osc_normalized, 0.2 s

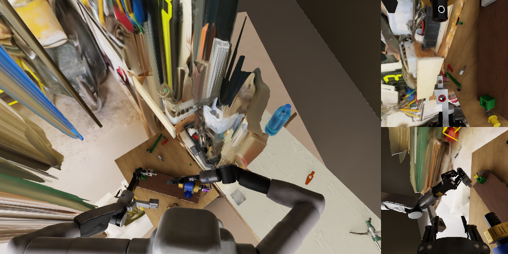R 292 98 189, -10 92 -38, 38 -32 -87, 44. L 359 275 96, 91 -18 -39, -38 9 -92, 11. Camera 37 12 1202, 47 2 -88, 5 -100 1

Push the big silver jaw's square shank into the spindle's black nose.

[0.000, 0.000, 0.000, 0.000, 0.000, 0.000, -0.26, -0.020, -0.132, 0.006, -0.035, -0.226, -0.014, 1.00]
